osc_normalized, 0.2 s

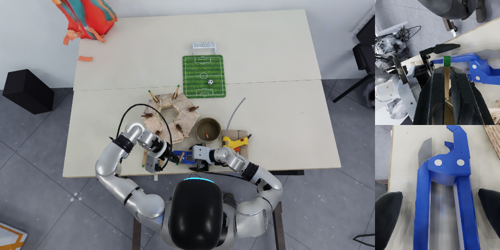R 218 33 15, -2 79 -61, 100 2 0, 77. L 189 87 110, -28 -62 -73, 33 66 -68, 6. Camera 26 35 998, 32 2 -95, 6 -100 0

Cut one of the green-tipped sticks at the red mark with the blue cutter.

[-0.003, 0.002, 0.045, 0.000, 0.003, 0.007, -0.90, 0.004, -0.002, 0.000, 0.003, 0.003, -0.006, 1.00]
